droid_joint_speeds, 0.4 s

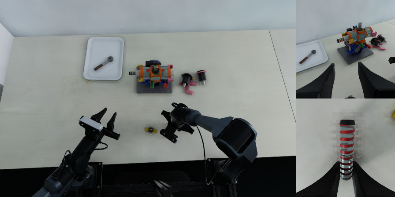R joints 47 104 -48 0 38 -98, 204 -106 18, 1 0 -100, 59 80 0, 17. L joints -38 36 -6 -33 -15 31, 219 177 209, 86 -45 -23, -46 -89 1, 42. Camera -5 42 993, 34 -2 -94, -3 -100 1

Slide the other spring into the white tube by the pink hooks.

[-0.30, -0.13, -0.12, -0.64, -0.18, 0.95, 1.00, 0.00, 0.00, 0.00, 0.00, 0.00, 0.00, 0.58]
